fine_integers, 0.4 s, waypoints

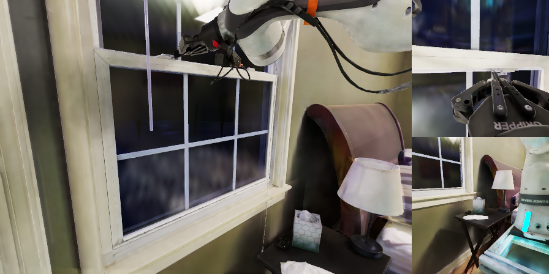R 796 164 812, 91 32 -28, -33 94 -1, 0. Camera 224 542 680, 74 -65 -20, -66 -75 1
79553,16355,81236,-3227,18320,2284,0

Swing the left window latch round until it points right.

81139,16890,81821,-3294,18150,2468,3
